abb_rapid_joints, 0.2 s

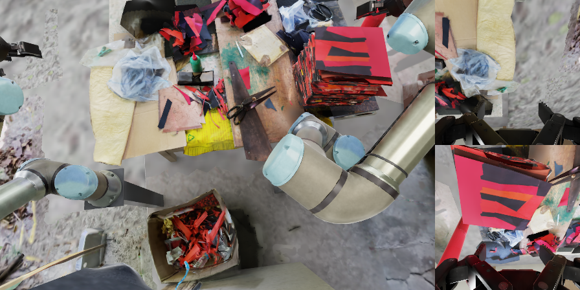R joints 45 -128 110 -96 -70 -40, 373 -532 443, 51 -3 -86, 1 100 -3, 88. L joints 72 -127 113 -103 -81 -16, 371 539 414, 45 2 -89, -2 100 2, 87. Camera -164 -9 1043, 28 -2 -96, -11 -99 -1
T_ROB_R: MoveAbsJ [44.7,-128.1,109.8,-96.1,-70.4,-40.3], vmax, fine, tool0;
T_ROB_R: g_MoveTo 87.6;
T_ROB_L: MoveAbsJ [72.1,-126.6,113.0,-102.7,-81.3,-15.9], vmax, fine, tool0;
T_ROB_L: g_MoveTo 87.0;

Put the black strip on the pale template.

T_ROB_R: MoveAbsJ [46.9,-128.6,110.7,-97.3,-71.3,-38.2], vmax, fine, tool0;
